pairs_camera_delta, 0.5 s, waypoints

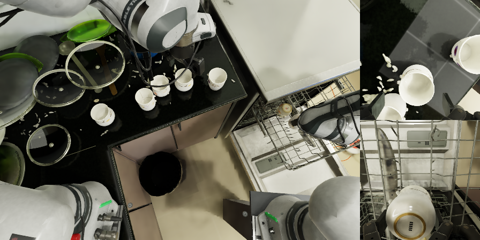R 581 3 993, -1 19 98, -94 33 -8, 73. L 10 -172 714, 4 33 94, 83 52 -22, 89. Camera 718, -4 -33 -94

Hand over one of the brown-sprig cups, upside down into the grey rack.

R: position x=+0 y=-1 z=-2 rotation rx=-0.4 ry=+0.0 rz=-0.4 grip=-41 | L: position x=-1 y=-2 z=-2 rotation rx=+0.3 ry=-0.1 rz=+0.2
